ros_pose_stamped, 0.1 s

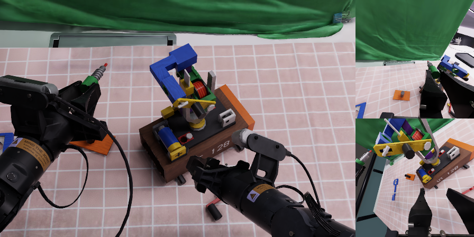R 312 -27 149, 62 52 -59, 5 -78 -63, 57. L 378 165 275, 90 -35 -26, -31 -93 21, 20. Camera -1 14 861, 49 1 -87, 3 -100 0
right_pose: {position: {x: 0.3116, y: -0.0269, z: 0.1486}, orientation: {x: -0.886, y: 0.087, z: -0.320, w: 0.322}}
right_gripper: {position: 0.0571}
left_pose: {position: {x: 0.3777, y: 0.1646, z: 0.2749}, orientation: {x: 0.791, y: -0.064, z: 0.582, w: 0.177}}
left_gripper: {position: 0.0198}

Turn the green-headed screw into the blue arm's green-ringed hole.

right_pose: {position: {x: 0.3165, y: -0.0264, z: 0.1368}, orientation: {x: -0.888, y: 0.004, z: -0.372, w: 0.270}}
right_gripper: {position: 0.0573}
left_pose: {position: {x: 0.3737, y: 0.1551, z: 0.2772}, orientation: {x: 0.766, y: -0.035, z: 0.578, w: 0.279}}
left_gripper: {position: 0.0000}
